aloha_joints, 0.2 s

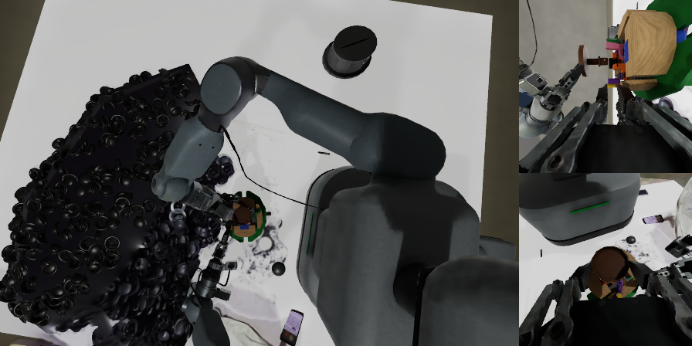R joints 22 71 -96 73 39 37 -72, 302 -33 273, -67 23 -71, 33 94 -1, 67. L joints 11 -57 88 -49 71 -31 -76, 346 29 215, -19 -98 -8, 1 8 -100, 17. Camera 246 -89 1187, 2 -12 -99, -99 -16 0
[0.193, -0.990, 1.533, -0.864, 1.239, -0.535, -1.329, 0.16, 0.386, 1.244, -1.670, 1.267, 0.686, 0.643, -1.250, 0.66]

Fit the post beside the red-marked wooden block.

[0.193, -0.990, 1.533, -0.864, 1.239, -0.535, -1.329, 0.16, 0.380, 1.214, -1.676, 1.278, 0.687, 0.609, -1.219, 0.26]
